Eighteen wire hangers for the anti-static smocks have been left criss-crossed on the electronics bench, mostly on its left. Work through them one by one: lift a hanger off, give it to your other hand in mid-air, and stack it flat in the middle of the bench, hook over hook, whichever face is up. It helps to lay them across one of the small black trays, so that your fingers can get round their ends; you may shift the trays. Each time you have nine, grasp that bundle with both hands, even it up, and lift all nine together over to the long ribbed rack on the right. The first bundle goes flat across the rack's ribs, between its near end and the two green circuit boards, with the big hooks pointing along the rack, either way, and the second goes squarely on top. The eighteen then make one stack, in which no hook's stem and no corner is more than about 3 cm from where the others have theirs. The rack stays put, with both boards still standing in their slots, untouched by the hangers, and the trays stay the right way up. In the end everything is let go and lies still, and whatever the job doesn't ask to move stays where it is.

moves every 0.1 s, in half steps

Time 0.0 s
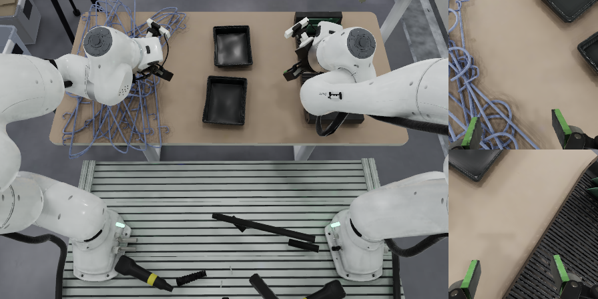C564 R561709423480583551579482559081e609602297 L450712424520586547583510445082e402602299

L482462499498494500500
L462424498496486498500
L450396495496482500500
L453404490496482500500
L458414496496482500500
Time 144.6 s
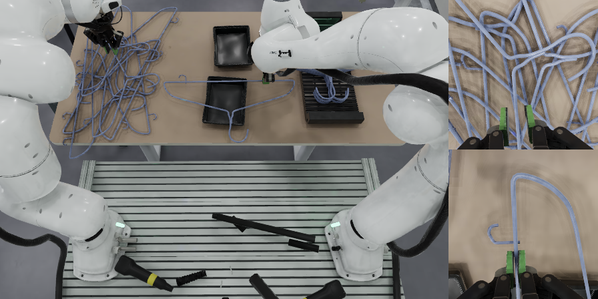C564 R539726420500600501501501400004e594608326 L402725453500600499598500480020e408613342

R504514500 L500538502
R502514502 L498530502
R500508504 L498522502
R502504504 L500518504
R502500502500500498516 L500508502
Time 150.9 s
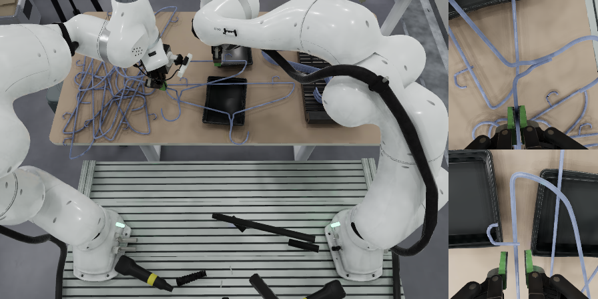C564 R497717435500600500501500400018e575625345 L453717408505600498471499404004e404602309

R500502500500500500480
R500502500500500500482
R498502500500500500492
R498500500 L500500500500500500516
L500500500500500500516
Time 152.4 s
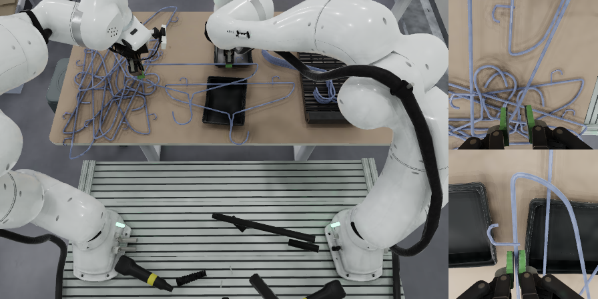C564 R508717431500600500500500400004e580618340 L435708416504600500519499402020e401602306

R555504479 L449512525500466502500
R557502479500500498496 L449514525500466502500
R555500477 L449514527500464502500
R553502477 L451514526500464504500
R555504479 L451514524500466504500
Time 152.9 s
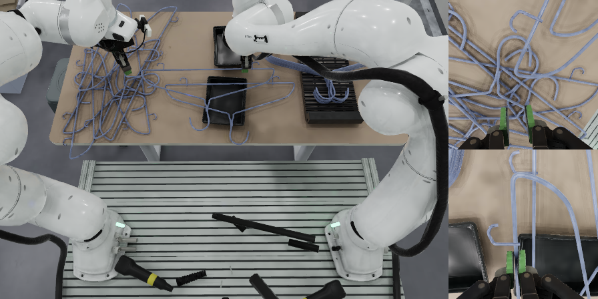C564 R522718426502600500500500400004e587613333 L422711422503600500550499413020e401602310

R555508479 L449514525500466502500
R553510479 L447514525500466502500
R553512479 L449514525500466502500
R553512479 L453514524498466502500
R531508484 L471510515500480502500
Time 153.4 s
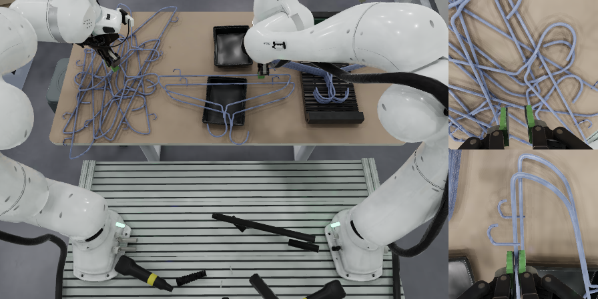C564 R535721422501600500500500400004e592609328 L409714427501600500573499432020e401603315

R510504492 L475508515500482502500
R496500498 L475508513500480502500
L465510516498480502500
L481508511498488502500
L488504509500490500500
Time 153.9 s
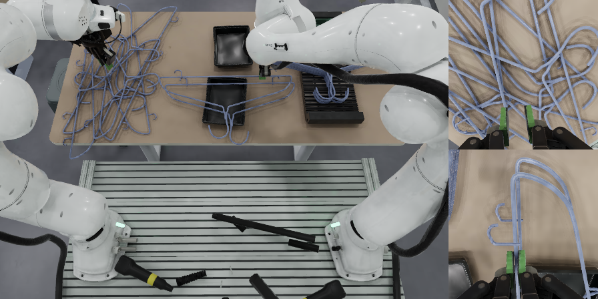C564 R535721421501600500501500400004e593608327 L404715430501600500583500444020e402604319

L486504507500490500500
L482506509500490500500
L484508509500492502500
L488506509500492502500
L484506509500492502500
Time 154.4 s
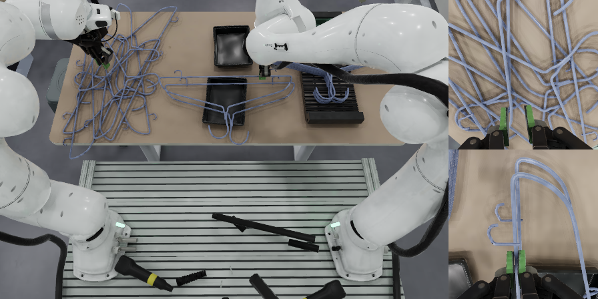C564 R535721421501600500500500400004e593608327 L400716432500600500587500451020e402604320

L484504509500492500500
L490504504
L496504502
hold
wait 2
R512510495 L500524502
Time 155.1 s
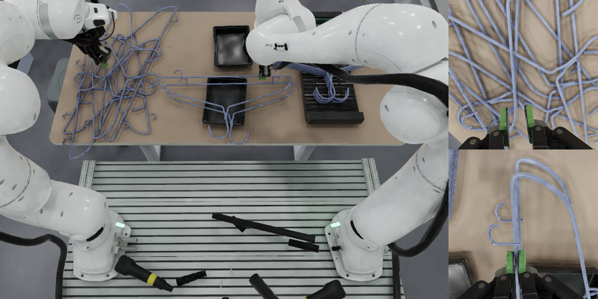C564 R536721421501600500500500400004e593608327 L399717432500600500588500453020e402604321

R524520493 L500546502
R522524493500498500496 L500558502
R512520495 L500552502
R504514498 L500536500
R502516502 L500530500
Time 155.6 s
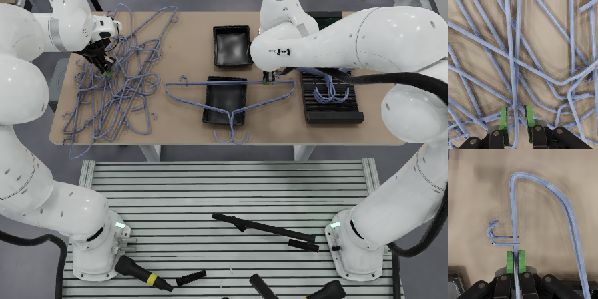C564 R539726420502600499501499400004e594608327 L399729432500600500588500453020e403606327

R500510502 L500520502
L500516502
R500498502500498500515 L500510500
R500498502500498500515 L500504500
R500500500500500500515 L500500500500500500480
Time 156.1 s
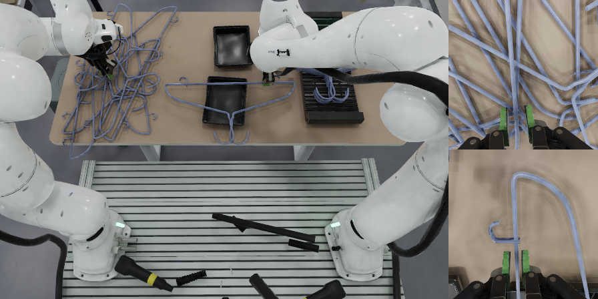C564 R539727420502600499501499400016e593608327 L399732432500600500588500453019e403606328

R500502500500500500507 L500500500500500500480
R500482500 L500500500500500500483
R500460500 L500500500500500500493
R486442503
R468444508
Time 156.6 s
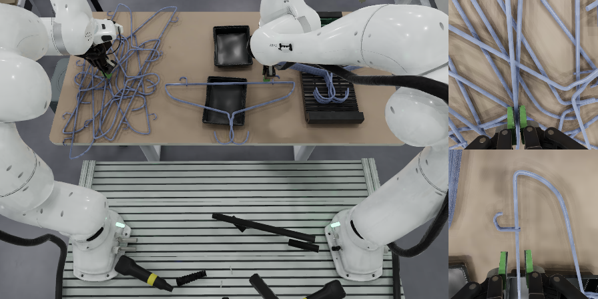C564 R537719421502600500502500400019e594608326 L399732433500600500588500453004e403606328

R453464512 L500480500
R451480515 L500458500
R451488517 L497436490500512500496
R449486519 L493430480500524500496
R449484519 L502456470500534500496
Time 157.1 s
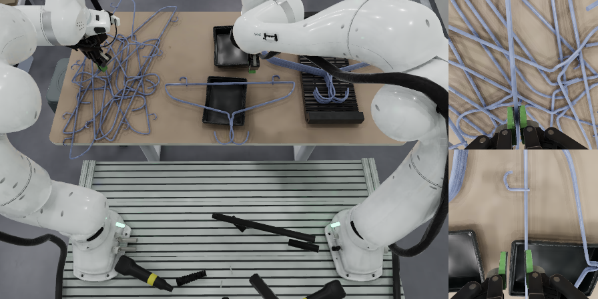C564 R525713424501600500502500400019e589610330 L398719431501600500582500442004e402604321

R449486519500502500500 L512482461500538500496
R449486517 L522500461502538500496
R449486517 L522498465504538500496
R449486517 L522494469502538500496
R449488519 L525496471502538498496
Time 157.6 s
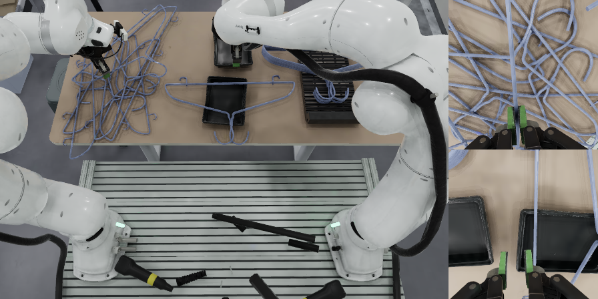C564 R511710429501600500501500400019e583615336 L404718422501600501556500417004e400602311

R449488517 L527496479502536498496
R449486517 L527496477502536498496
R449484517 L533496480502538498496
R449484519 L533496482502538498496
R471492512 L535496486502538498496
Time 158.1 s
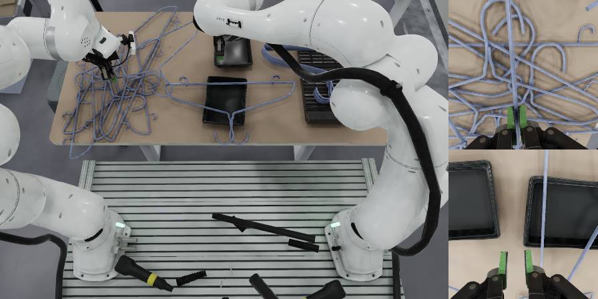C564 R499706432501600500501500400019e577621342 L412717417503600501524501403004e399602306

R490498504 L539496488500538498496
R504500500 L544496490500538498496
L546496490500536498496
L546494492500534498496
L542496494500530498496
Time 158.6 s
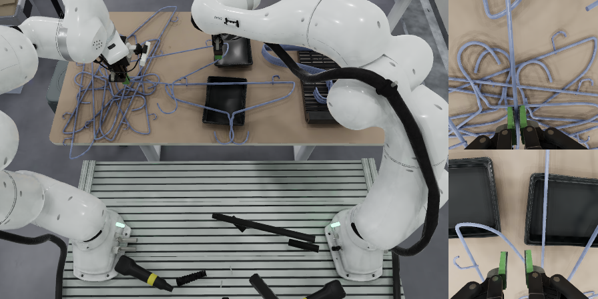C564 R498706433501600499501499400019e576622343 L423716414504600500490501401004e399602306

L532496496500524498496
L524498499500516498496
L520498499500512498496
L520500499500510500496
L516500497500508500496
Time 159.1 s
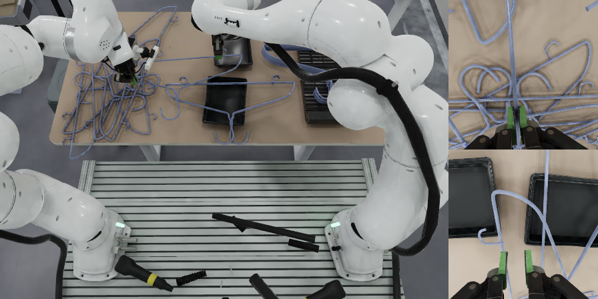C564 R498706433501600500501500400019e576622343 L429716414505600500476501403004e400602306

L514500497500508500496
L514498499500508500496
L516498499500508498496
L512498499
hold
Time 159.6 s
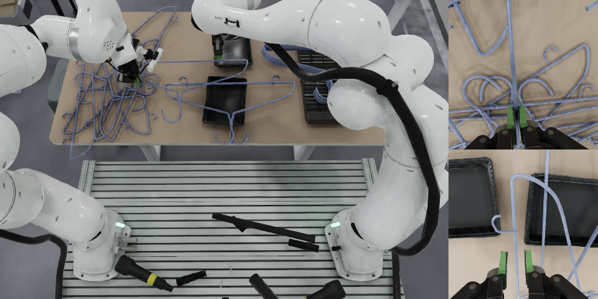C564 R498706433501600500501500400019e576622343 L432716413506600500471502404004e400602306

hold
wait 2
R498518502
R498534502500500502500
R496540502
R498532502
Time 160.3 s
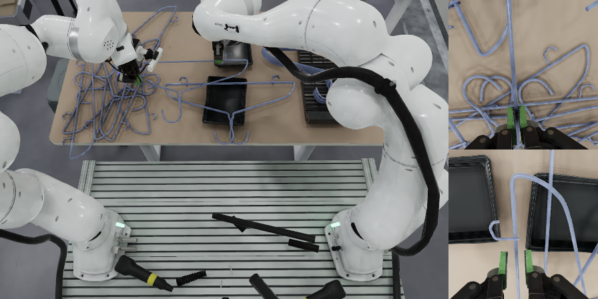C564 R498712433501600500501500400019e576623343 L432716413506600500471501404004e400602306

R498520500
R498518500
R498510500
hold
hold
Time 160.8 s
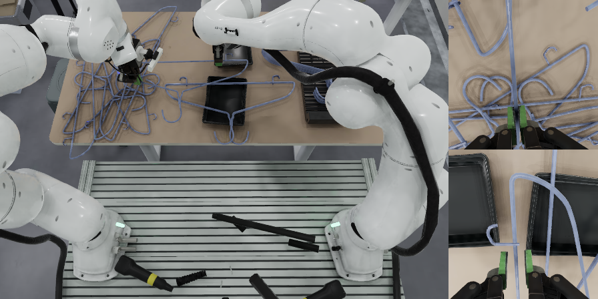C564 R498715433501600500501500400019e575623344 L432716413506600500471501404004e400602306

hold
R498500500500500500480
R498500500500500500480
R498502500500500500482
R500502502500500500492
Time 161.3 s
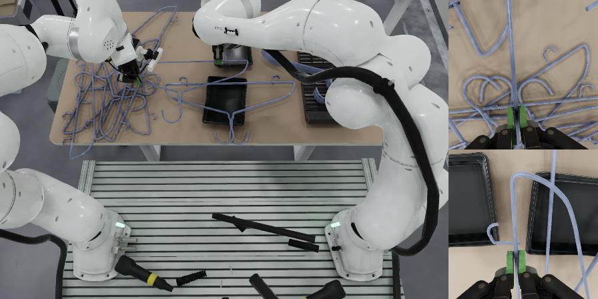C564 R498715433500600500501500400004e575623344 L432716413506600500471501404004e400602306

L500500500500500500516
L500500500500500500516
L498474500500490502515
L496448500500482502506
L492448496500472502500
